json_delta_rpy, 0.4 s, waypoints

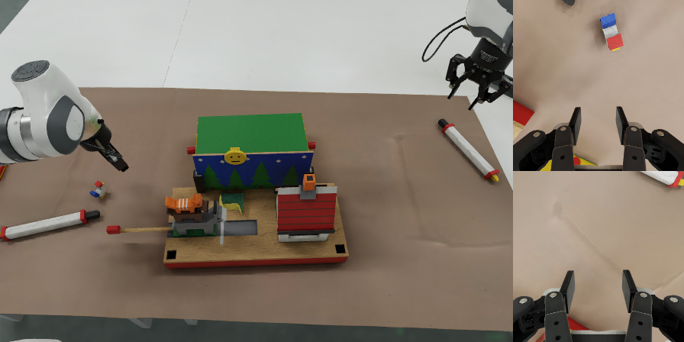R 626 -495 263, -1 0 -100, -71 -70 1, 51. L 520 385 101, 12 -11 -99, 70 71 1, 44. Camera -2 -10 827, 57 2 -82, 4 -100 0

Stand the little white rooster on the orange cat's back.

{"right": {"position": {"x": 0.5, "y": -0.1, "z": 0.0}, "rotation": {"roll": 0.1, "pitch": 0.1, "yaw": -0.7}}, "left": {"position": {"x": -46.8, "y": 56.5, "z": -9.0}, "rotation": {"roll": -3.1, "pitch": -3.0, "yaw": 14.4}, "grip": 0.50}}
